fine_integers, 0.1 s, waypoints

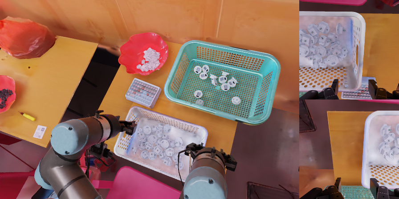R 457 -164 160, 42 -3 -91, 8 100 1, 57. L 482 144 157, 42 -3 -91, 8 100 0, 58. Camera 331 -132 865, 32 27 -91, 28 -94 -18
45747,-16414,15989,1043,27021,-146,5685,48158,14446,15707,1126,27101,-197,5839

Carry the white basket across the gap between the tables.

40971,-13621,15190,913,27059,-201,5729,43434,16416,15000,963,27079,-193,5690
